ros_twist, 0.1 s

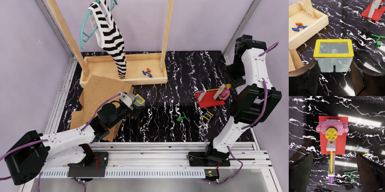R 361 -432 190, 8 -36 -93, -98 -21 0, 79. L 248 49 163, 69 -71 -13, -72 -70 -4, 54. Camera -118 7 853, 51 2 -86, 0 -100 -2

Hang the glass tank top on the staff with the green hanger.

right_twist: {linear: {x: -0.046, y: 0.090, z: 0.033}, angular: {x: -0.05, y: -0.01, z: 0.08}}
right_gripper: {position: 0.071}
left_twist: {linear: {x: -0.001, y: -0.001, z: 0.004}, angular: {x: 0.00, y: 0.00, z: 0.00}}
left_gripper: {position: 0.014}
